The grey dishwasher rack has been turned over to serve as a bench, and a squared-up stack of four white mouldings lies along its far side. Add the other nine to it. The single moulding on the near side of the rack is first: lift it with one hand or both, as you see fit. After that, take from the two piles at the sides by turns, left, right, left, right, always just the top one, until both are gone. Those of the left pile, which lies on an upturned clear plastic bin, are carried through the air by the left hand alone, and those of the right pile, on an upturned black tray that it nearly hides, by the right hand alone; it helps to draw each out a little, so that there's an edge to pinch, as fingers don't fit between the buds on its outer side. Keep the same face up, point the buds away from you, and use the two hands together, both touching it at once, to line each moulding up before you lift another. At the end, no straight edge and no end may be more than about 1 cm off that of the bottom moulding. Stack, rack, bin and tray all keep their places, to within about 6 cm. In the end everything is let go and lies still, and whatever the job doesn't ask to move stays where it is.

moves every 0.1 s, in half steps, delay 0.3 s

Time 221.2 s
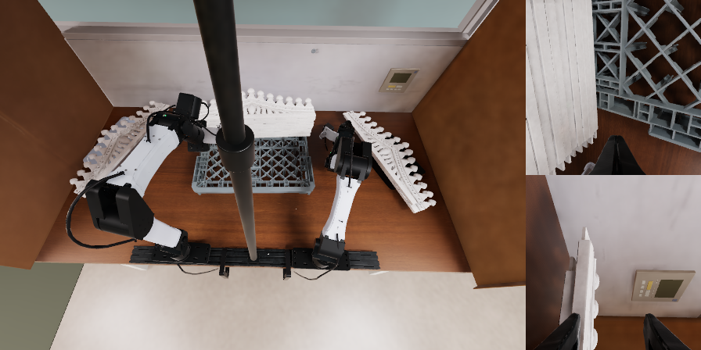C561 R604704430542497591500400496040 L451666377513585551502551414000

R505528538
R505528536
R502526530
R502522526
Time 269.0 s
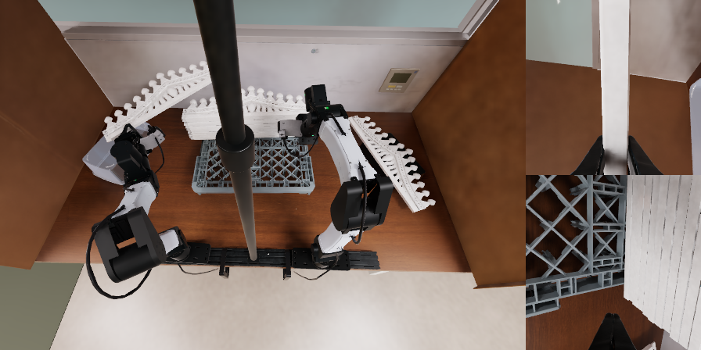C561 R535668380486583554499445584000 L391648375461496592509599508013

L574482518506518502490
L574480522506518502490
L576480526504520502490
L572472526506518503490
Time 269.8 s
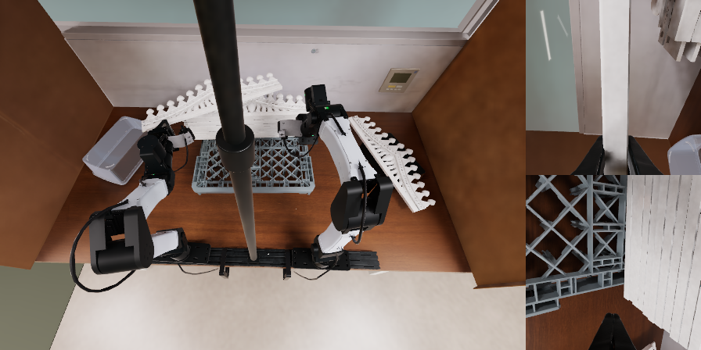C561 R535668380486583554499445584000 L419653385490502599506600499013

L579452532512522501490
L579450532512522501490
L554450520514516499490
L547452516514514497490
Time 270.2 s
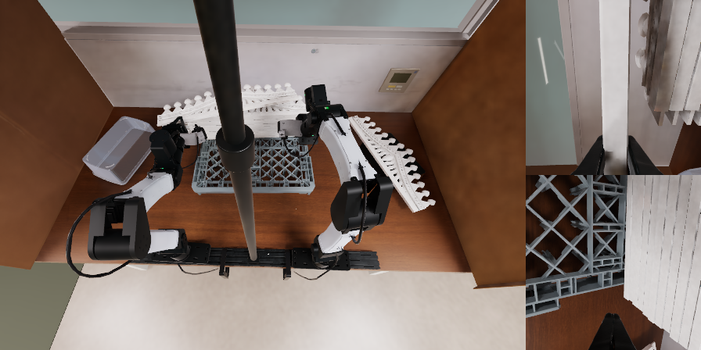C561 R535668380486583554499445584000 L430654390500504600503600496013

L543454515514512497490
L547454516514514497490
L545454514516514497490
L539452511516512495490
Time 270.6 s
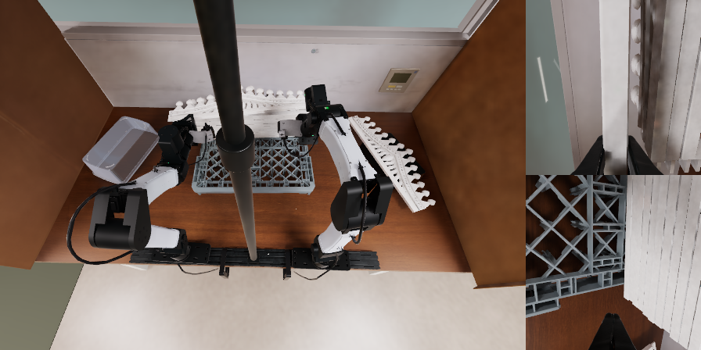C561 R535668380486583554499445584000 L438655394508506599499600494013

L529450508515508493490
L520454502513506493490
L516460501513504493490
L516464501513504493490
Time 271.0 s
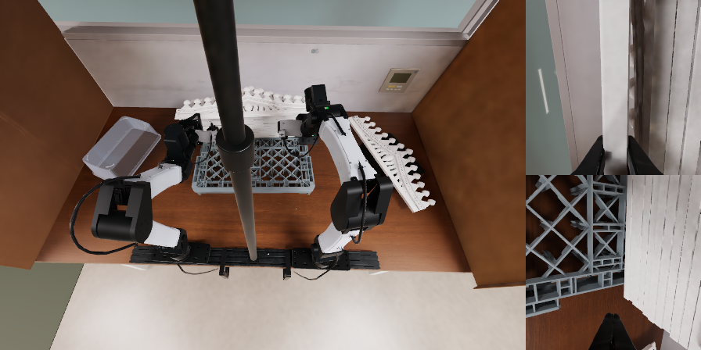C561 R535668380486583554499445584000 L443656396513507599497600494013

L514472501513504493490
L514478499511504493490
L512480495509504491490
L511482493507504491490
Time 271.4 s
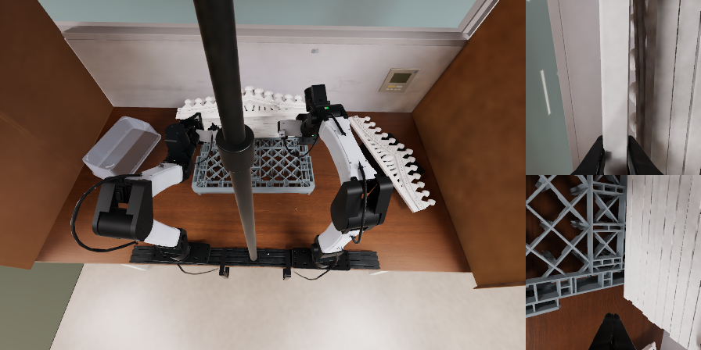C561 R535668380486583554499445584000 L444656397514505599497600495013

L511480493507504491490
L511482493507504491490
L509482493505502492490
L509482491505502494490
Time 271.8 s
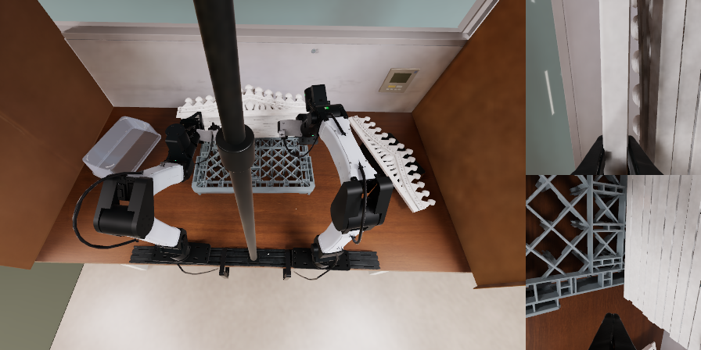C561 R535668380486583554499445584000 L444656397515503599497600497013

L509484491505502494490
L505484492505502494490
L502486494503500494490
L500488496
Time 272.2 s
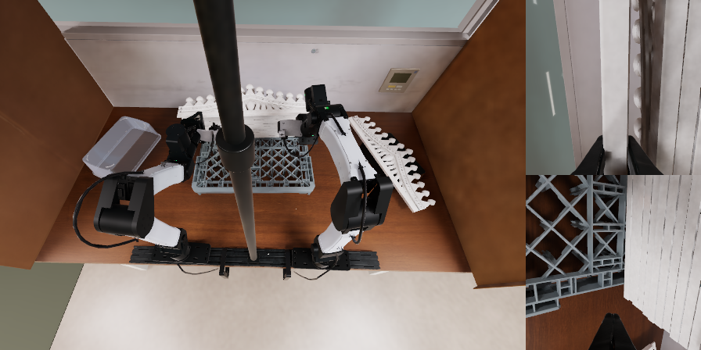C561 R535668380486583554499445584000 L445655397516502599498600498013

L500486496
L500488496
L498494498
hold
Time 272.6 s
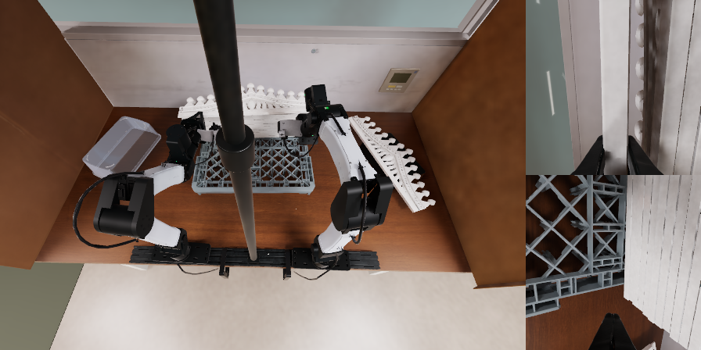C561 R535668380486583554499445584000 L445655397516501599500600499013

hold
hold
hold
L500514500
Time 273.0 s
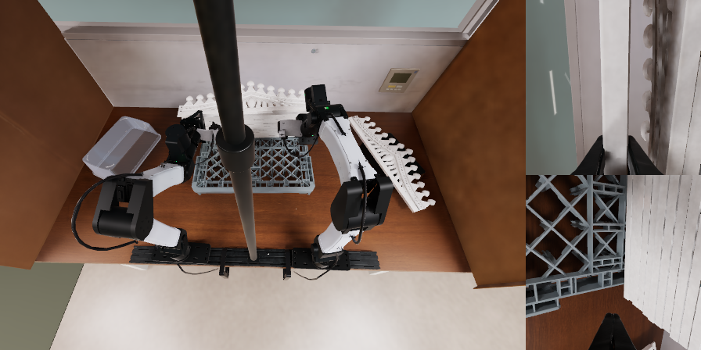C561 R535668380486583554499445584000 L445653396516500599501600500013

L502524500500500504490
L502532502
L504542506
L505552508494500504490
L503552508492500505490
L500542506492500505490
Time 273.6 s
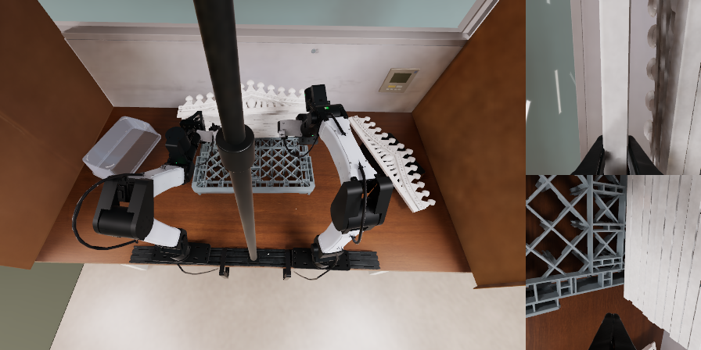C561 R535668380486583554499445584000 L445653395516496599502600504013

L500532506494500504490
L500524506496500504534
L500522506496500504534
L500528506492500505523
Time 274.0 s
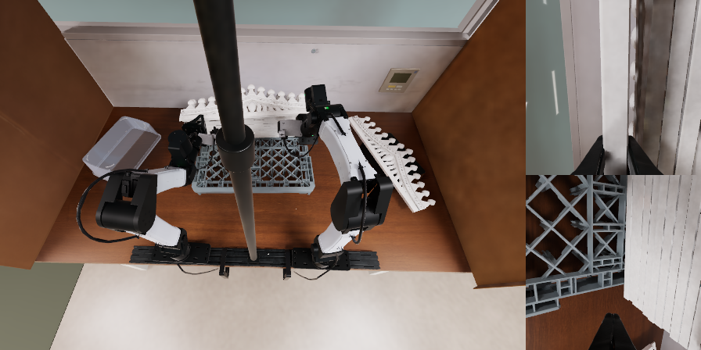C561 R535668380486583554499445584000 L446658396516498599501600502013

L500532506493500507500
L500530506493500509500
L500530506493500509500
L503528484493500509500
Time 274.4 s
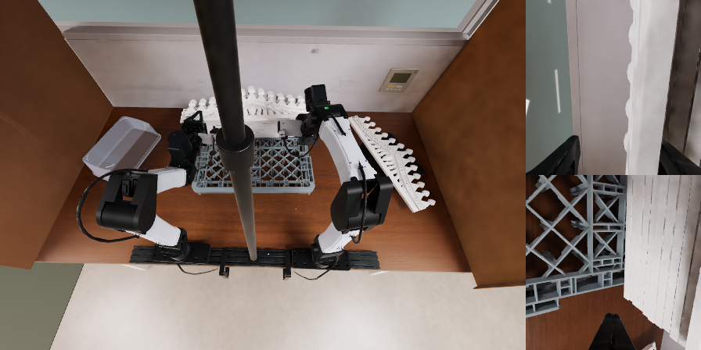C561 R535668380486583554499445584000 L446657396516496599503600504045

L503522462495500506500
L502518450488500505500
L500498452484498503500
L499486466476498502494
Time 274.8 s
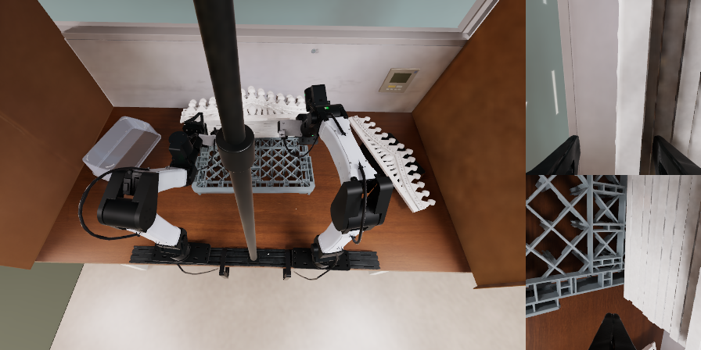C561 R535668380486583554499445584000 L446662394517500599501600500045

L496486480468496501494
R499504508498500500500 L494472495468496499493
R499506518496500500500 L496448502471494494500
R498510530494500498500 L496446504473494494492
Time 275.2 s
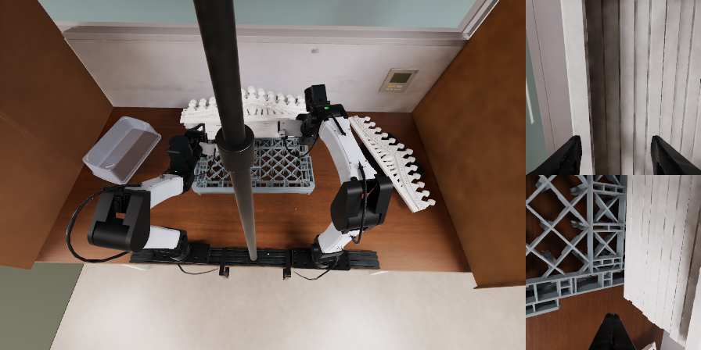C561 R535668380486583554499445584000 L447667388518518597498598482042

R497514542492500499500 L494450504471494494493
R500514548492500499500 L494456504469494494490
R500514548492500499500 L495462506468494497493
R500512548492500499500 L497472508466494497491
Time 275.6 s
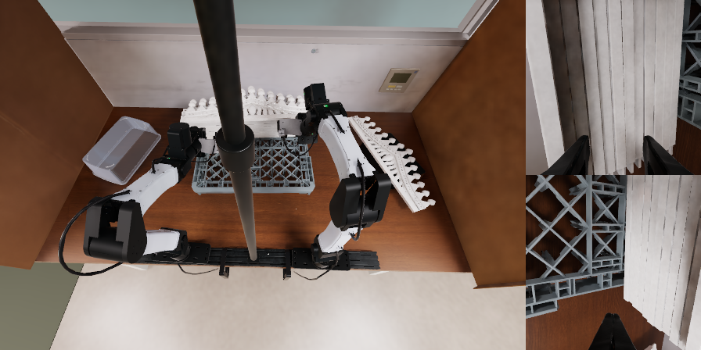C561 R535669381487584553499447585000 L447667386517545588497589455032

R502512548492498501500 L497480506464494497494
R502512546492498501500 L499480508463494495491
R500512544494498500500 L499480508461494495493
R501508532 L499480508461496495492
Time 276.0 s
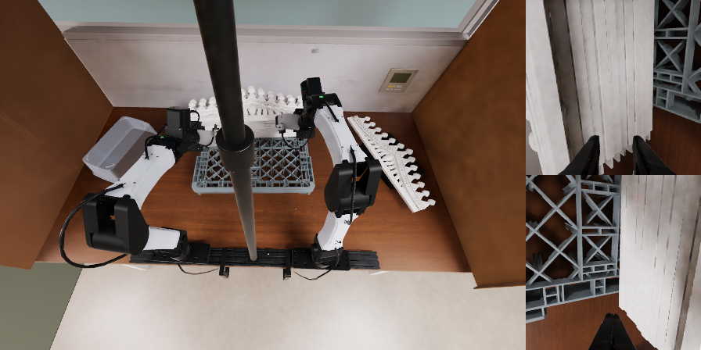C561 R534672387487587548499451587000 L446665386514566574497575434020

R502506520 L499482508463496493495
R503504512 L499482510471496492500
R503504512 L499486512477496494500
R503504512 L499494518490496495500
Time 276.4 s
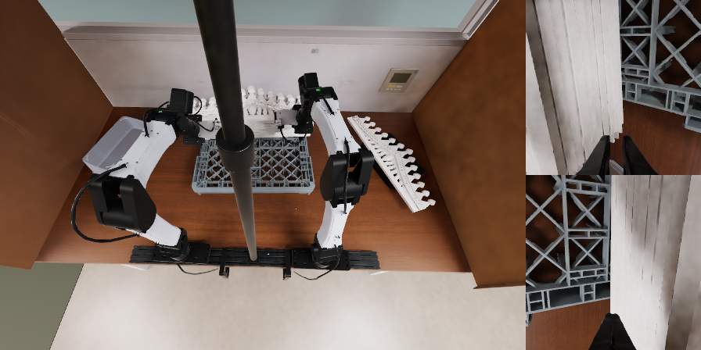C561 R534673392488588546498454589000 L446665385512584554497554416007

R503504512 L498500524498496494500
R503506508 L498504522
R504504504 L498498522
L498496522504498496495
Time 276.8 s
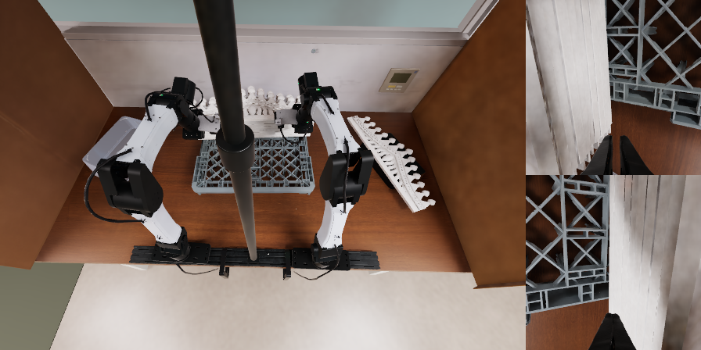C561 R534673393488588546498454589000 L446666387512590542499542409006

L498496522504498496495
L496498524
L496498524
L496494520
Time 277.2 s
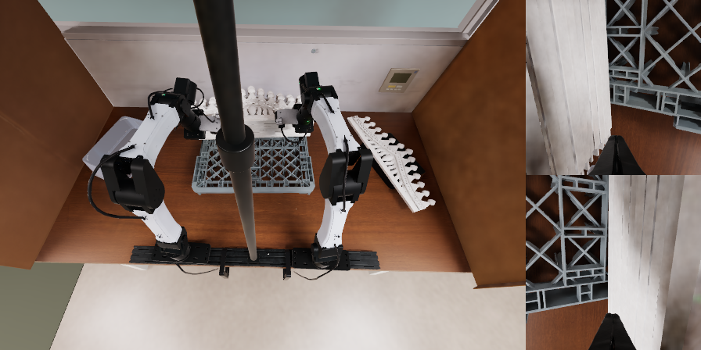C561 R534673393487588545498454589000 L446668389512590541499542409000

L497490514
L497486512
L499486512
L499486512
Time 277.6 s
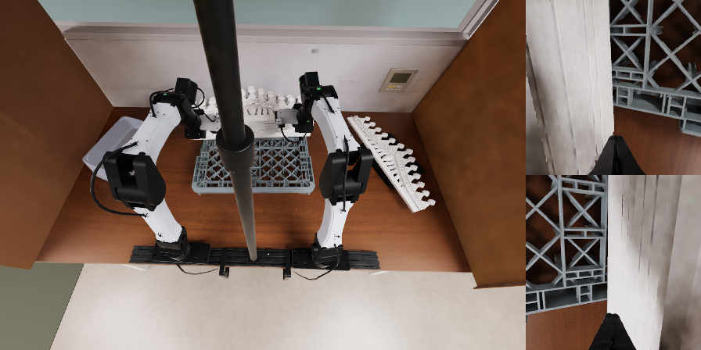C561 R534673394487588545498454589000 L446669391512590541500541409000

L499488510
L499492508
L498496504
hold
hold
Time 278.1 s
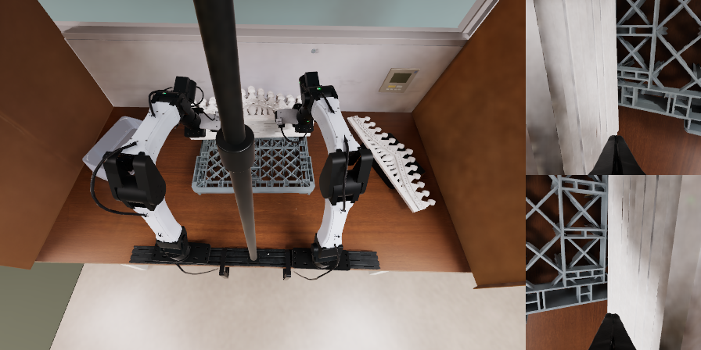C561 R534673393487588545498454589000 L446668392513590542500543410000

hold
hold
R499494508504500500500 L499494508504500500500
R499488516508500499500 L499486516508500501500
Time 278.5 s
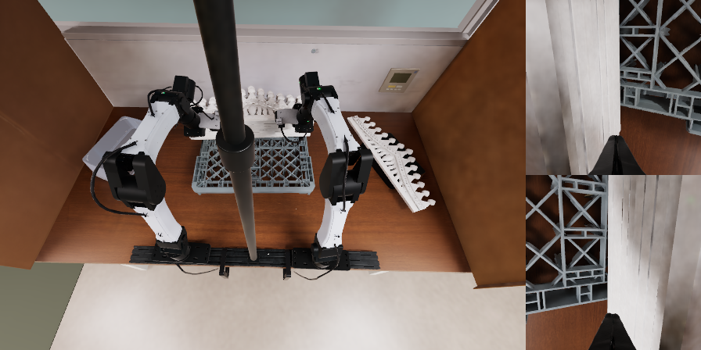C561 R534673393487588545498454589000 L445668392513590543501543410000

R498478526514500501500 L498478522512500501500
R499472534518502501500 L498476526514498501500
R499470536520502500500 L496474526514498503500
R501470536520502500500 L496472530516498503500
R501470534518502499500 L494472529516498503500
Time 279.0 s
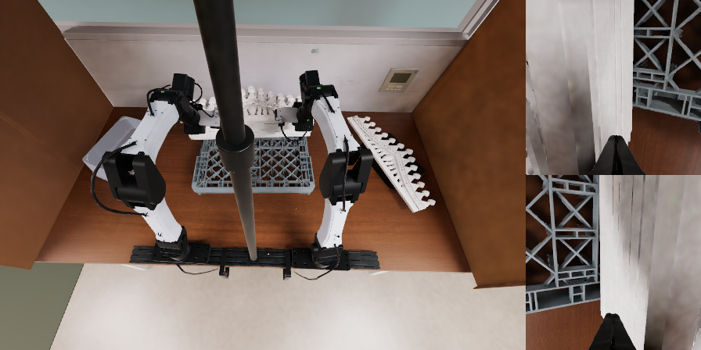C561 R534672396486586548498451587000 L446665395514587547501547412000

R501470532518502499500 L494476525514498505500
R502478524514502499500 L493484515508498505500
R503484516510502497500 L493490509504498506500
R505488510506502498500 L492496505502498506500
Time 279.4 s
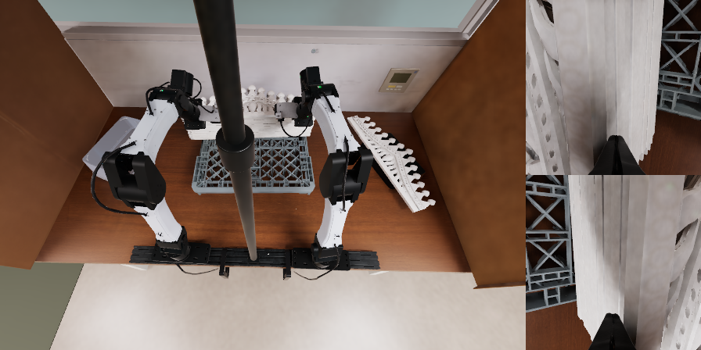C561 R533668401485582555499444583000 L446661399515583554502554416000

R505488510506502498500 L492498503502498506500
R505490510506502498500 L492498503502498506500
R505492508506502498500 L492500503500498506500
R505494508 L492498501
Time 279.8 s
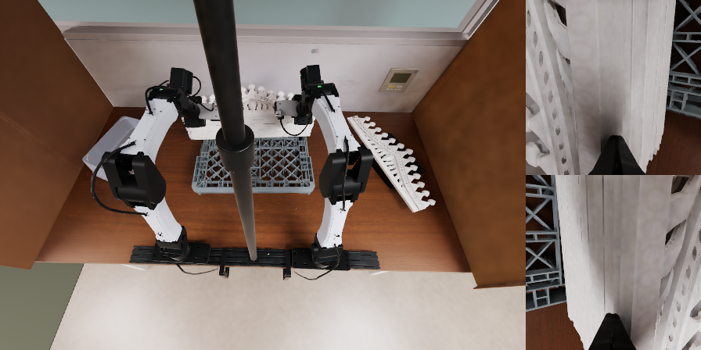C561 R533667402485580558499442581000 L446660400515582556502556417000

R502496504 L496498500
hold
hold
hold
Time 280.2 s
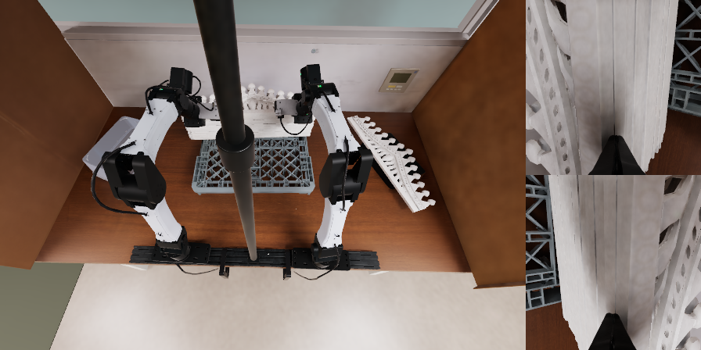C561 R533666403485579559499440580000 L446660401514581556502557418000

hold
hold
R501500484 L501502486
R501500468 L502502474
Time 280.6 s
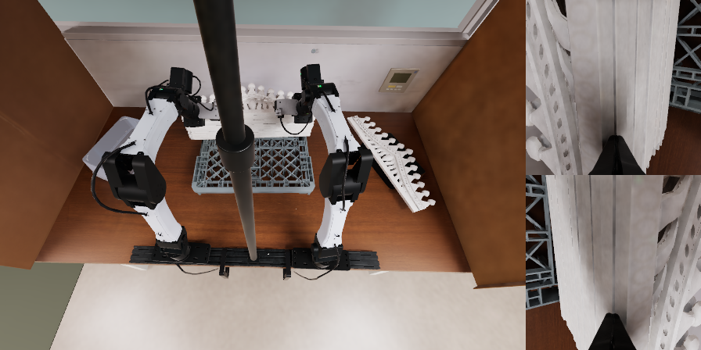C561 R533666404486579560499440580000 L445659401512581557502557418000

R516500453500502502514 L504502452
R527494444502504504506 L505500433
R553492460507508509500 L512490429500500498500
R572494474509512511500 L521486434
R575500482507512513505 L523496440498500496500
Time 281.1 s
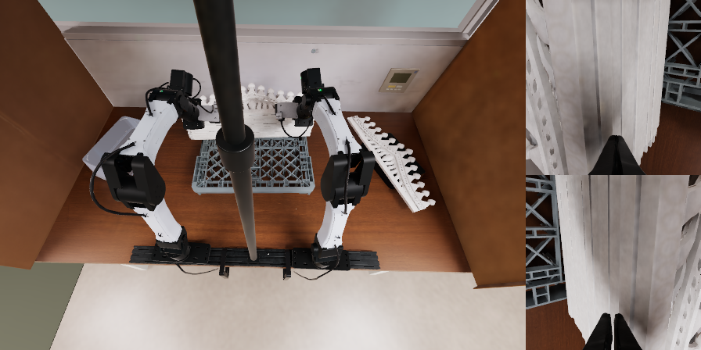C561 R535668401487579560499439580006 L444661398511583555502555417000

R569506482505508516506 L521504436494498495500
R563506485507506517506 L519506434490496495500
R561504485507504517500 L519504436492496495500
R559504485509504515500 L518502444494496497500
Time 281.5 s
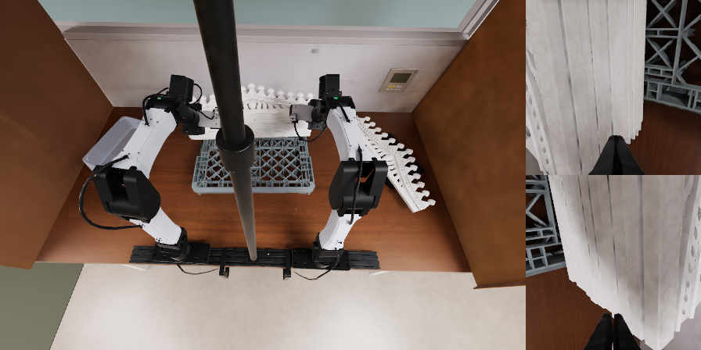C561 R549668399492575566509435575005 L447659390512582556500556417000

R559504485509504515500 L514504447494496497500
R555504485509504515500 L512506451494496497500
R557506485511502515505 L507506461496496496500
R557506487511502513505 L504506470
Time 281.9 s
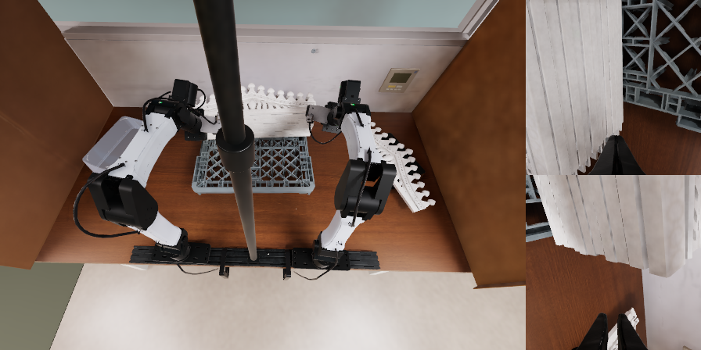C561 R564670400494571570519432570008 L450659383512584553500553415000

R555508485511502513500 L502508476
R553510490511502511500 L502508478
R555518489511500511500 L502506478
R553522492509500511500 L502506478
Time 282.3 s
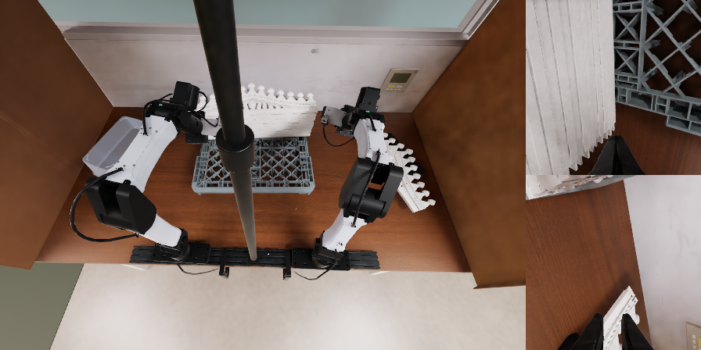C561 R578671401497566575526428564013 L451659380512584552500553415000

R555534491507500511506 L503504484
R556544493507500511506 L503502490
R554554494503500512500 L502504494
R550558478505500512500 L502502496
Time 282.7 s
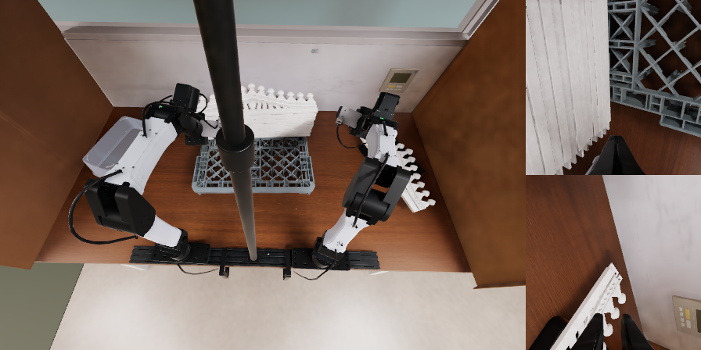C561 R593669401502556583531421553016 L451659378512585552502552415000

R547554464507500509500
R541554457505500510500
R534548447507500507507
R527542440511500507507
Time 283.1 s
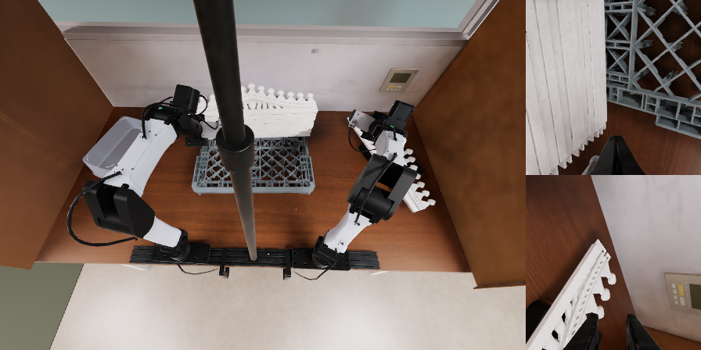C561 R605673401506551586533418547019 L451660378512585551502552414000

R521538436509500507500
R510524429510500503500
R502508426514500499500
R496506424516500499500
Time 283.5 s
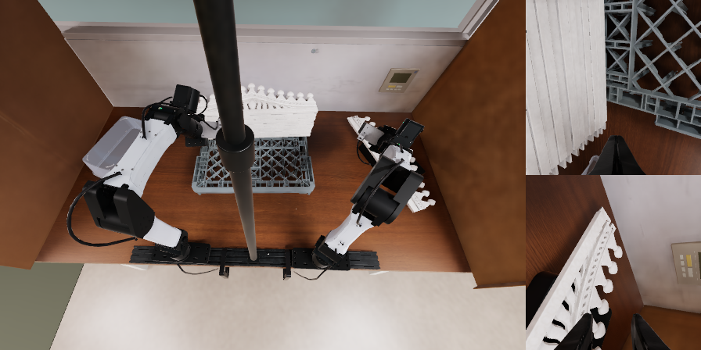C561 R616682393511547587537416541025 L451659378512585552502552414000

R498512422514500499506
R497522420512500501506
R496522422512500501500
R496522422512500501500
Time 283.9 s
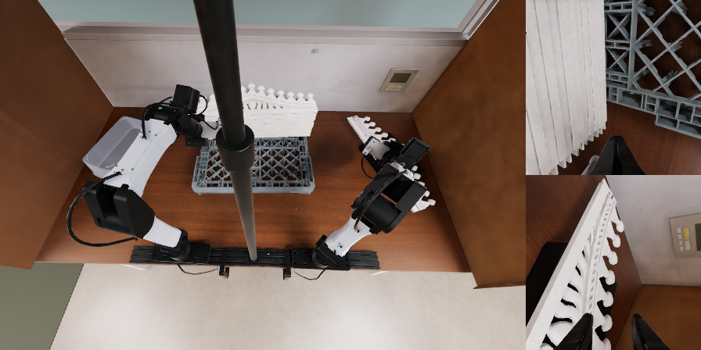C561 R621685381518540590536412532027 L451659378512585551502552414000

R494520422512500501500
R494520426512498501500
R494522426512498499506
R494524426512498499506
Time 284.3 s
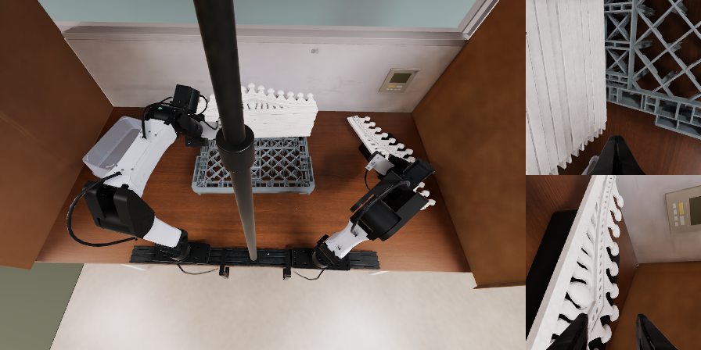C561 R626689368525534591535409524031 L451659378512585551502552414000

R492528428510498501500
R490534431510498501500
R492542430510500501500
R490552433508500505500
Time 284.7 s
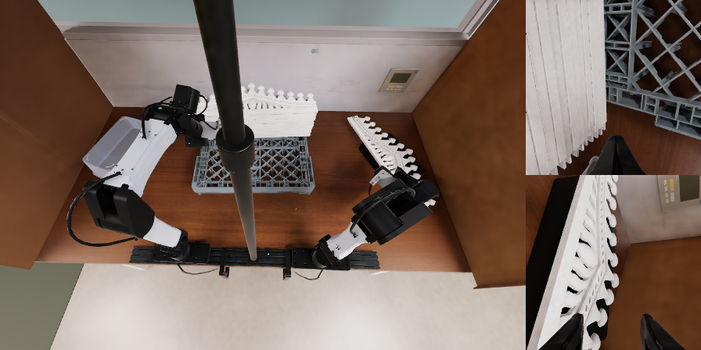C561 R631691355532527591532407516036 L451659378512585551502552414000

R488558433507500507507
R490556433506498503507
R489554435508498503500
R489558437508498501500
